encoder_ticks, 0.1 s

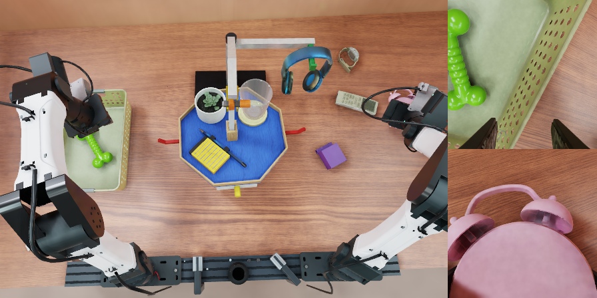R joints -32 116 60 9 -8 -8, 421 -495 34, 64 -26 -72, -37 -93 0, 83. L joints 18 104 89 -67 11 -7, 358 340 148, 18 -13 -98, 41 -89 19, 39. Camera 33 31 895, 32 0 -95, -2 -100 -1
1686,3362,2727,2149,1962,1959,83,2256,3230,3059,1282,2168,1968,39

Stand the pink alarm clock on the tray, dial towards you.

1685,3319,2739,2104,1954,1958,42,2218,3165,3026,1309,2257,1977,40
